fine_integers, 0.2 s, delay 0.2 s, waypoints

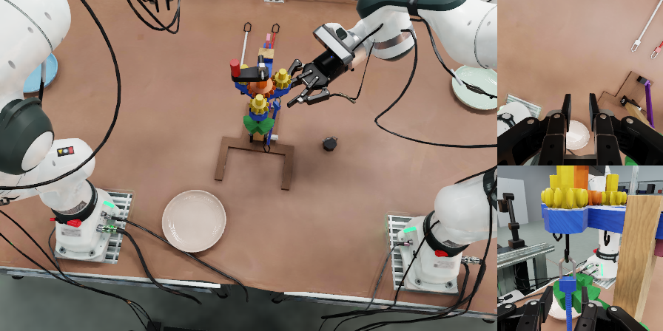R 258 -46 345, -63 75 -21, 77 64 -2, 36. L 418 281 470, 7 11 -99, 37 -93 -8, 24. Camera -283 21 1153, 39 2 -92, 8 -100 1
25768,-4561,34530,-7831,-16517,-6083,3635,41791,28123,47047,-29893,-5708,-1329,2354

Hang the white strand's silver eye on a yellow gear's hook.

27777,-7235,35196,-7753,-16684,-5975,3570,43985,25511,41847,-30213,-4975,-1223,4634
